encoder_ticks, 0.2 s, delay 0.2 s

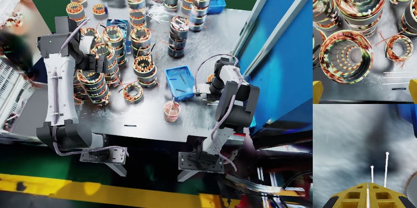R joints -8 101 71 -60 -2 -100, 315 -271 80, 1 4 -100, 100 3 1, 0. L joints 12 77 97 -83 6 10, 278 273 318, 47 1 -88, 1 -100 -1, 94. Camera -177 -14 878, 48 2 -88, 8 -100 2
1951,3202,2860,1369,2029,911,0,2183,2924,3150,1108,2112,2167,94

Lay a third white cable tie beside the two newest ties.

1954,3227,2791,1437,2045,903,0,2183,2924,3150,1108,2112,2167,94
